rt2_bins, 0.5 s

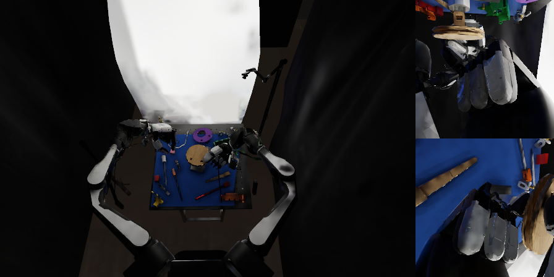R 413 -13 114, 2 100 1, 0 -1 100, 15, tips 47 94 64, 49 52 70, 27 75 4, 40 74 -11, 54 71 -26. L 449 152 153, -77 -57 -30, 59 -80 0, 18, tips 31 -97 70, 28 -55 72, 13 -73 13, 26 -76 -3, 41 -77 -15. Camera -139 -24 1206, 53 0 -85, 0 -100 0

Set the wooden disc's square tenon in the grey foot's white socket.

0 129 127 126 128 128 128 255 128 128 128 128 128 128 128 128 128 128 128 128 128 128 128 128 128 128 128 128 128 192 128 128 128 128 128 128 128 128 128 128 128 128 128 128 128
